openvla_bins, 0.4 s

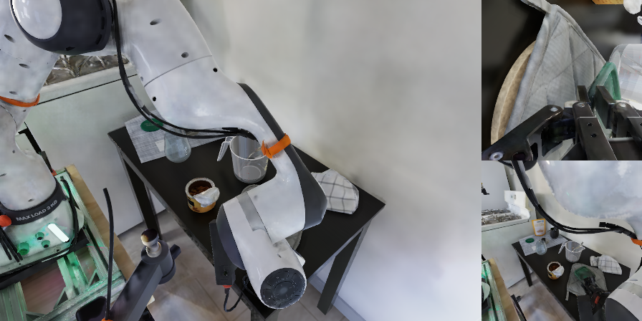R 25 155 773, -11 -9 99, -9 -99 -10, 9. Camera 691, -1 -75 -66

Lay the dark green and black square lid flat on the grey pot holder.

135 138 133 129 130 130 0
